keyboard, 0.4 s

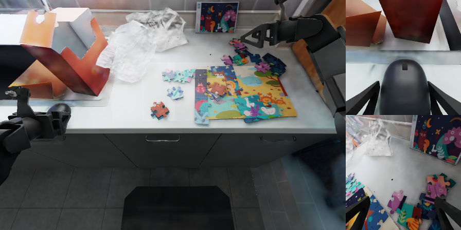R 273 334 511, -70 50 50, 68 29 67, 96. L -362 417 235, 0 65 76, 100 -1 0, 68. Base. Camera 430, 0 87 50, 100 0 0

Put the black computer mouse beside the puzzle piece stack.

L> d2 r1 w2 i1 x13
